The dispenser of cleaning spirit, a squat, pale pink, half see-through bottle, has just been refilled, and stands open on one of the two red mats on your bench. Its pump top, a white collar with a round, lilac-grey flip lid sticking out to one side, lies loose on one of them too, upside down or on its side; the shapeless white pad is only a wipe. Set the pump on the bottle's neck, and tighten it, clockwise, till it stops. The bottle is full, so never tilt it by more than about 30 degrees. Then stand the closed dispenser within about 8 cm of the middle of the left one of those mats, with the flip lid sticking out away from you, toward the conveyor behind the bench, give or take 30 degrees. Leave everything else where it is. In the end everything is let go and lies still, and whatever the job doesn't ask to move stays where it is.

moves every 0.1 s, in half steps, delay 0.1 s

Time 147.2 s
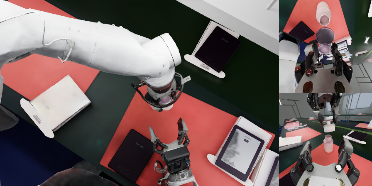C575 R522716288473489596596507528094e527698153 L522706298517598486589491545040e438612307

R508516502494504494500 L507512503512494514490
R508512502494504494500 L508512504511494512490e548480478
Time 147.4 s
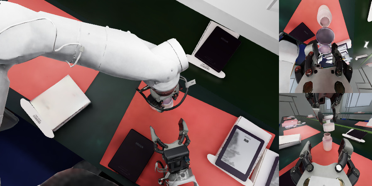C575 R522718289474493596596506526094e527698152 L522708298511599491588494547040e443610306

R506508501495502496500 L507508503506496508490e534482482
R506506501497502495500 L502506506509496511490
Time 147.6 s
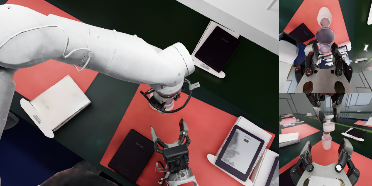C575 R523719289475495597597505525094e527698152 L523709298508599493587496549040e447609304

R507508500494504494500 L502508506512494514490
R507508500494504494500 L504508502511496512490
